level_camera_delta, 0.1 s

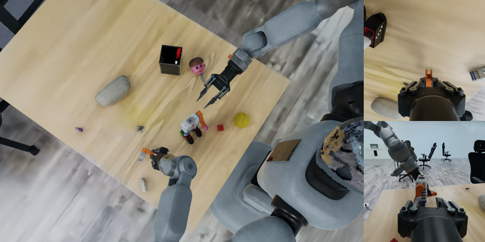R 62 1159 337, -67 28 -68, -71 1 70, 37. L -144 1314 162, -43 85 31, -37 15 -92, 16. Camera 1356, -1 97 22, 100 1 0

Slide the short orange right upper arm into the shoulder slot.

R484513511514494510494 L499485514505488488484
